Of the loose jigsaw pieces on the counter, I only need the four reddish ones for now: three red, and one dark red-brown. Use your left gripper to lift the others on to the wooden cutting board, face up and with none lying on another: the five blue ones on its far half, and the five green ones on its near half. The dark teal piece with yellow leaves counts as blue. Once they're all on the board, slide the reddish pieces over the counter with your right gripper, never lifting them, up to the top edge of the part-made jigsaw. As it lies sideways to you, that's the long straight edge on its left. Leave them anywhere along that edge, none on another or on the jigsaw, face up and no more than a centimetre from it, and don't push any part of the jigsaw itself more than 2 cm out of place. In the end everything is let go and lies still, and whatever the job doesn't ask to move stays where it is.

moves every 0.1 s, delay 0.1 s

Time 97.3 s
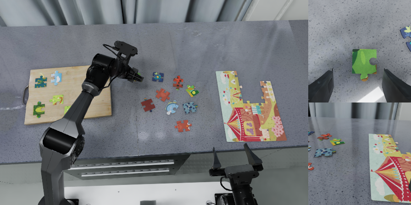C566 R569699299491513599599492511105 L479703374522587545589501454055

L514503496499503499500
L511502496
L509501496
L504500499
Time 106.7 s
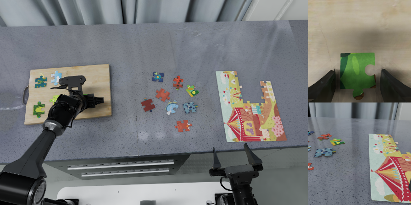C566 R569699299491513599599492511105 L436712345492587548599501514050

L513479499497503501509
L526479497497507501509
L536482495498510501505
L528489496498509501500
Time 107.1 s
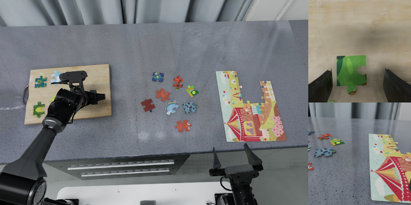C566 R569699299491513599599492511105 L441705346494588547599501511058

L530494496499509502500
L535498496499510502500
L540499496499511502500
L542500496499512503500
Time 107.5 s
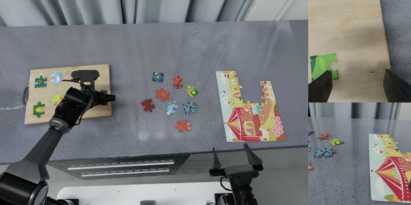C566 R569699299491513599599492511105 L452701344500588548600500500059

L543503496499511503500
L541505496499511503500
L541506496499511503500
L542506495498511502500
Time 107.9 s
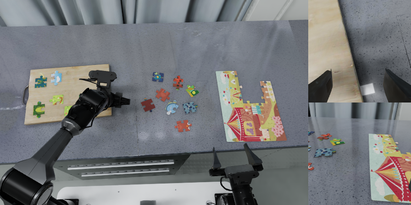C566 R569699299491513599599492511105 L466701343505588548599501488059

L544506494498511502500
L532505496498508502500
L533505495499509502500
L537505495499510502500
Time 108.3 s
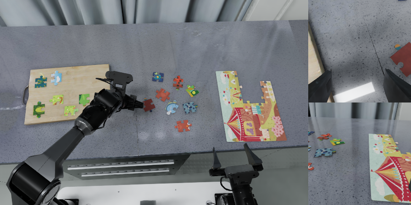C566 R569699299491513599599492511105 L477701342510588547598501478059

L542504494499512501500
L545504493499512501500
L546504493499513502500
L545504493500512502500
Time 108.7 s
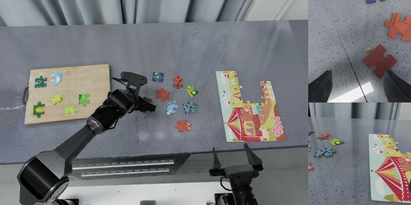C566 R569699299491513599599492511105 L491701341516588546594500467059

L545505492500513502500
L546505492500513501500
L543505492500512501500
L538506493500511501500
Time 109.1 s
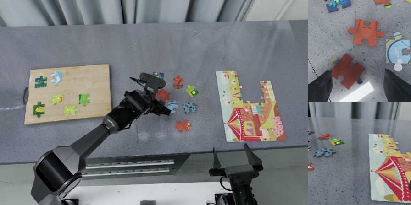C566 R569699299491513599599492511105 L507702340522587543589500454059

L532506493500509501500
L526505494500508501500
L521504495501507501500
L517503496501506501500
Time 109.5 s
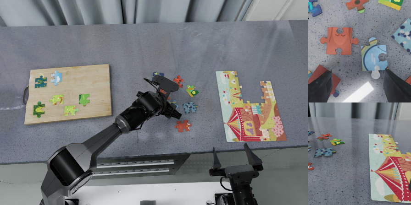C566 R569699299491513599599492511105 L514704339525588541586500449059

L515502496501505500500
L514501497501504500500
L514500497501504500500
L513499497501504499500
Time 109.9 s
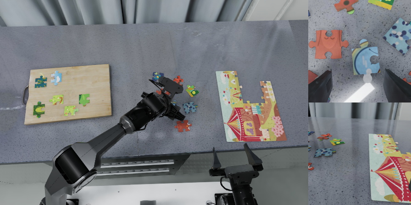C566 R569699299491513599599492511105 L517706339526588541584500446059

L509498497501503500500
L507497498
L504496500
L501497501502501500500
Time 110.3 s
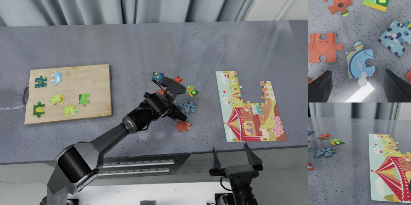C566 R569699299491513599599492511105 L519706339526588541584500445059

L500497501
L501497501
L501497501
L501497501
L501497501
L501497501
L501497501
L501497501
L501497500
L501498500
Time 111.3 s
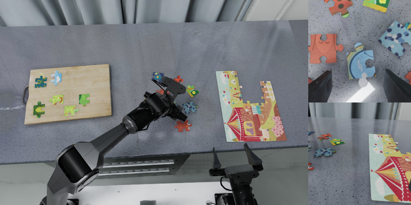C566 R569699299491513599599492511105 L519706339526587541584501445059

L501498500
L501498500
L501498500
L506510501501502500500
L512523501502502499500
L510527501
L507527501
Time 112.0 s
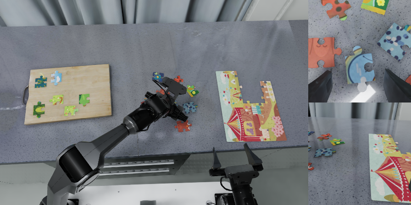C566 R569699299491513599599492511105 L521710340528586542582502443059

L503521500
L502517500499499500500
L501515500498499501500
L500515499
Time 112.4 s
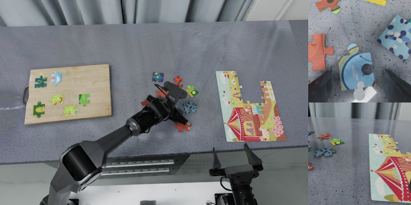C566 R569699299491513599599492511105 L521716340527587542582502443059

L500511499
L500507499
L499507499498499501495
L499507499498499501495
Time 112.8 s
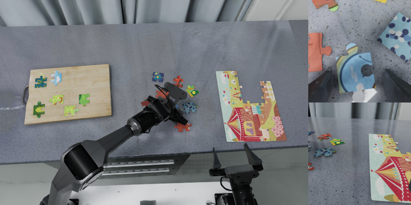C566 R569699299491513599599492511105 L522717340528586542582502443057

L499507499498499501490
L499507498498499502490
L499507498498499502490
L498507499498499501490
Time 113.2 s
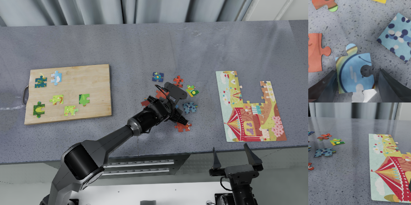C566 R569699299491513599599492511105 L522717340528586542582502443044

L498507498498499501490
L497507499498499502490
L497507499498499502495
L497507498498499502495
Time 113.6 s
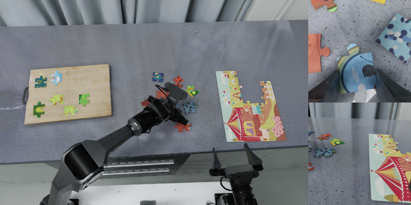C566 R569699299491513599599492511105 L522717340528586542582502443040

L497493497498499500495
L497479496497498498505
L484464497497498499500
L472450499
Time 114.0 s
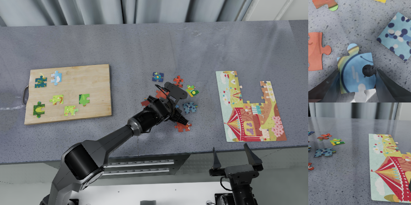C566 R569699299491513599599492511105 L521714339527587540582501443040

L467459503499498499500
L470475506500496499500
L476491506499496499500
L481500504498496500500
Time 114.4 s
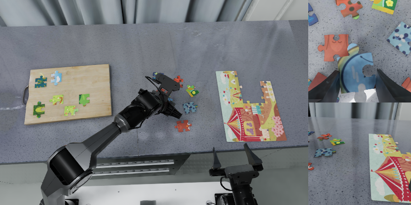C566 R569699299491513599599492511105 L512703341527587542584500446040

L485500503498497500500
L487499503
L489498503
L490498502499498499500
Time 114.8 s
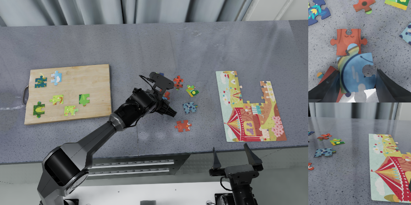C566 R569699299491513599599492511105 L508703342525587542585501447040

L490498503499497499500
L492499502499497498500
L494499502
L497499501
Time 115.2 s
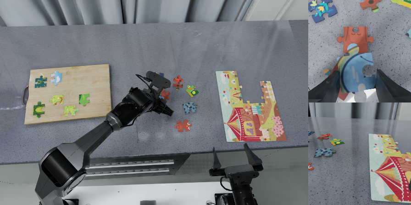C566 R569699299491513599599492511105 L506703342525587542586501448040

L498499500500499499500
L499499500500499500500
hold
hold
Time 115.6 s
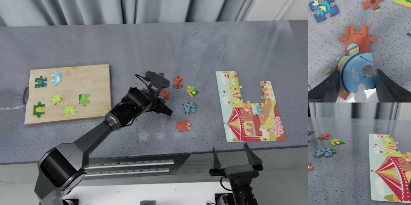C566 R569699299491513599599492511105 L505703342525587543586501449040

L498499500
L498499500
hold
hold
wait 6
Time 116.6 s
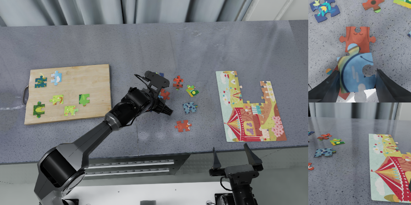C566 R569699299491513599599492511105 L505702342525587543586500449040

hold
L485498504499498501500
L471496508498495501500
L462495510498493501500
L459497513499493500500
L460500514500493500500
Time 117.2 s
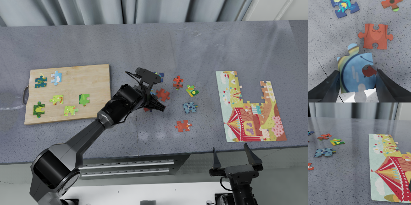C566 R569699299491513599599492511105 L495700345521587544590501456040

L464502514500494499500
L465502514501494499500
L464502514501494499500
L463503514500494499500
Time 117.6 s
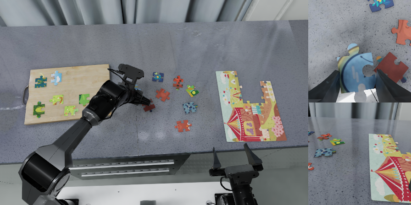C566 R569699299491513599599492511105 L479700349516588546594501465040

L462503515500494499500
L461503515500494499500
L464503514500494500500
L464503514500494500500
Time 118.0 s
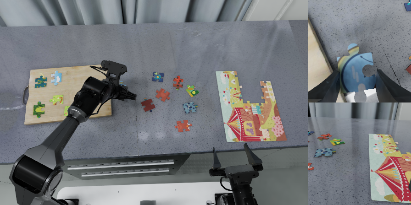C566 R569699299491513599599492511105 L467700353513588546596501472040

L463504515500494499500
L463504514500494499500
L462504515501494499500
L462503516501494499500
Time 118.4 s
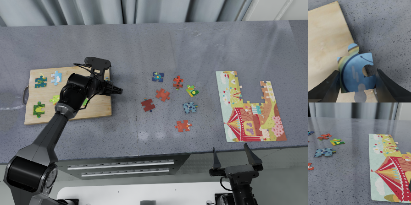C566 R569699299491513599599492511105 L454700356509588547598501480040

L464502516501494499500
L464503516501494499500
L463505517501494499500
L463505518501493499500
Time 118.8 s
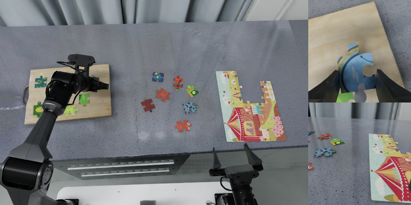C566 R569699299491513599599492511105 L440700359505587548599501488040

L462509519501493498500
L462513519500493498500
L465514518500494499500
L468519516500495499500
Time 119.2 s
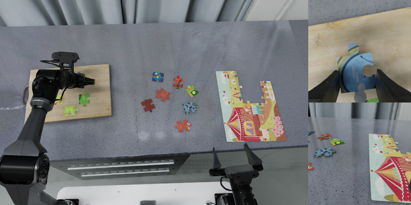C566 R569699299491513599599492511105 L427702363500588548600501497040

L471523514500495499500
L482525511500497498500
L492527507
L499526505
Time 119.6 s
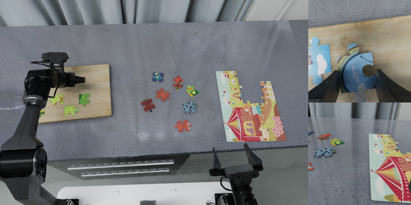C566 R569699299491513599599492511105 L419707365498587549600501502040

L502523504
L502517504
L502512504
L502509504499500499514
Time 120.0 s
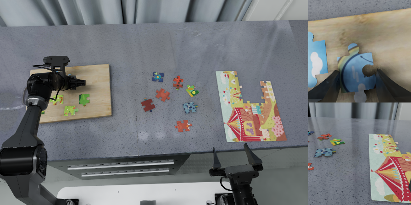C566 R569699299491513599599492511105 L419711365498587549600501502040

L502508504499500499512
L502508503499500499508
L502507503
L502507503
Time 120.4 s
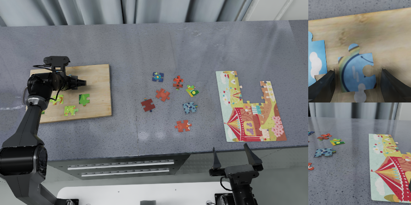C566 R569699299491513599599492511105 L419712365499588548600501502052

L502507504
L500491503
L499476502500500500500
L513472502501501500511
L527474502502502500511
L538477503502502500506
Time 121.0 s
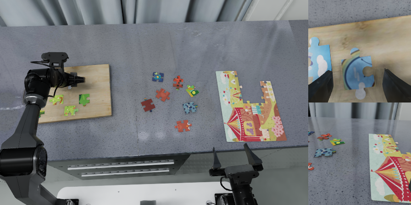C566 R569699299491513599599492511105 L420704365498587549600502502062

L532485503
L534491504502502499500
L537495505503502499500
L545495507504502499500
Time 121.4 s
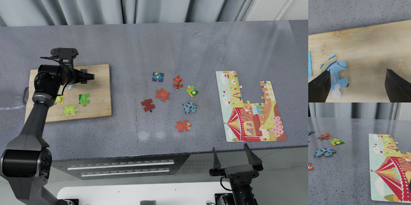C566 R569699299491513599599492511105 L431701366498587550600502500062

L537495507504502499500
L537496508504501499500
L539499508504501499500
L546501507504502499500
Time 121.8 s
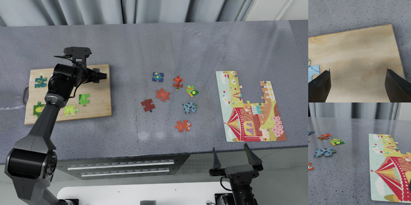C566 R569699299491513599599492511105 L443698367499585553600502499062

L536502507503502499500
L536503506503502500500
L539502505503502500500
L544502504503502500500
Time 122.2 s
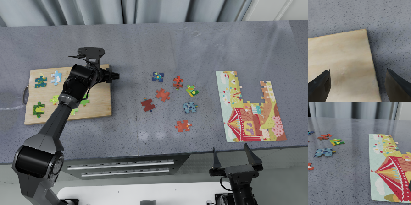C566 R569699299491513599599492511105 L455698368500583555600502497062

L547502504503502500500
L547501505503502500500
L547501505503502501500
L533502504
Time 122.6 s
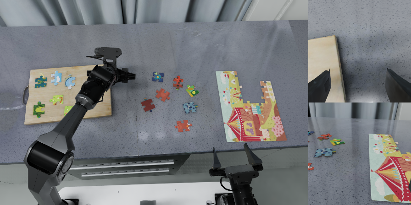C566 R569699299491513599599492511105 L470698369502581558600501495062

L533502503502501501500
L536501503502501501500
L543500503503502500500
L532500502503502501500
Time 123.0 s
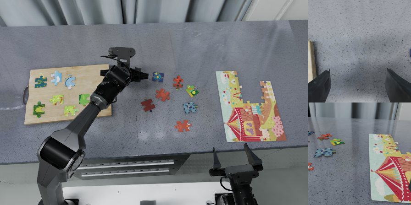C566 R569699299491513599599492511105 L481698370503580560600501494062

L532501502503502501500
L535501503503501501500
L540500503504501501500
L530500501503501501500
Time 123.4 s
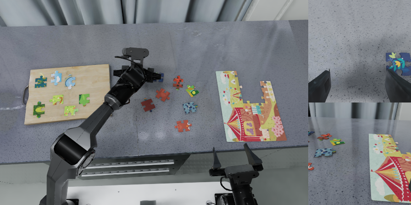C566 R569699299491513599599492511105 L493699371504579562600500493062

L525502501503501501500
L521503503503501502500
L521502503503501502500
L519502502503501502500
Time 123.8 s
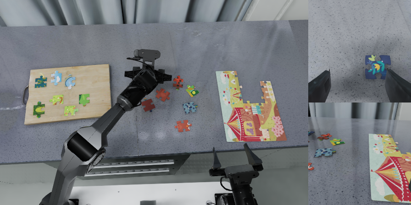C566 R569699299491513599599492511105 L501701372505578562600500492062

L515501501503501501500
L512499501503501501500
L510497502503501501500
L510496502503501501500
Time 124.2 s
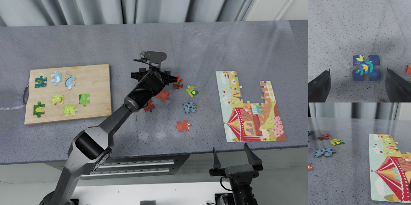C566 R569699299491513599599492511105 L505703372506578563600500491062

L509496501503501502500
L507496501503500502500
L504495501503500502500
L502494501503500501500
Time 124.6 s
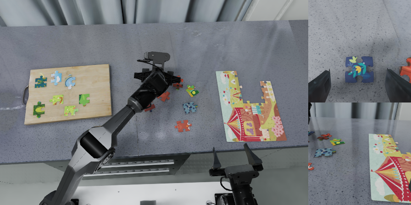C566 R569699299491513599599492511105 L508704372505577563600500491062

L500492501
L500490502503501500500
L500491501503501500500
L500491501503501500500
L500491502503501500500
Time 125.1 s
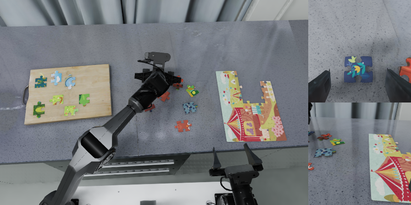C566 R569699299491513599599492511105 L508705372505578563600500492062

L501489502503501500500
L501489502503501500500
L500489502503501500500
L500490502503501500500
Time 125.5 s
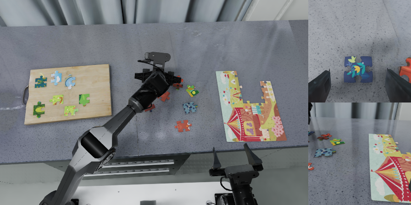C566 R569699299491513599599492511105 L508704372505577563600500491062

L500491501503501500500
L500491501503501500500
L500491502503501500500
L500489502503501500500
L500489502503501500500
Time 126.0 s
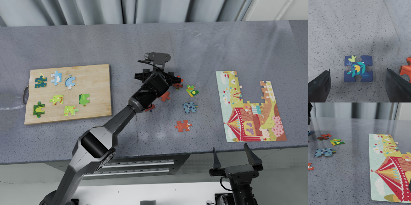C566 R569699299491513599599492511105 L508705372505578563600500491062

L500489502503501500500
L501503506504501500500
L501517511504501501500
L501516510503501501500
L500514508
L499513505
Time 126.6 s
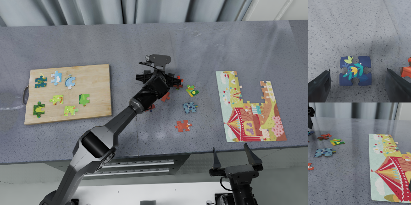C566 R569699299491513599599492511105 L509710373506577564599500490062

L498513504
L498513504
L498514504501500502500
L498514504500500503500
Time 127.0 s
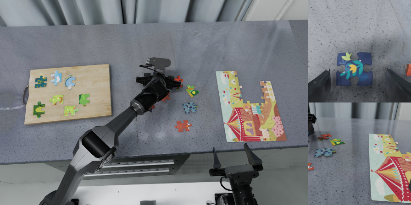C566 R569699299491513599599492511105 L509714373506577564600500490062

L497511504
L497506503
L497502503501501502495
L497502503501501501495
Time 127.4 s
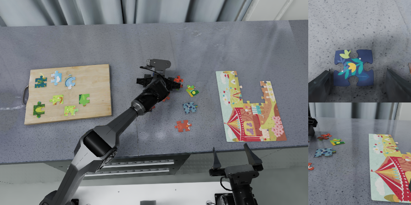C566 R569699299491513599599492511105 L509717373506578563599501490061

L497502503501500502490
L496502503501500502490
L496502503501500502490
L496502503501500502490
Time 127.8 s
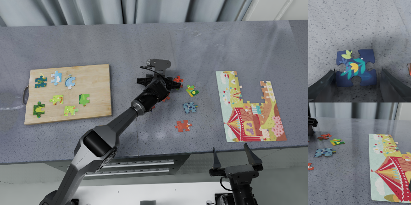C566 R569699299491513599599492511105 L509717373506577563599501490047

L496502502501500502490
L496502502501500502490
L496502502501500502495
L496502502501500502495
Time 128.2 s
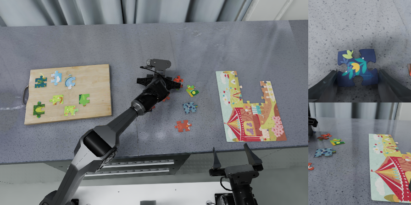C566 R569699299491513599599492511105 L510717374506577563599501490046

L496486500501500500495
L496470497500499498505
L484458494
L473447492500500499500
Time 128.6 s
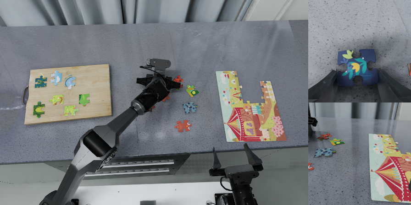C566 R569699299491513599599492511105 L509713373506578562600500491046

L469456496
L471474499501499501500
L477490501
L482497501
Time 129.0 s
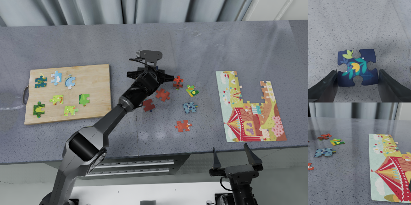C566 R569699299491513599599492511105 L500702372506577563600499492046

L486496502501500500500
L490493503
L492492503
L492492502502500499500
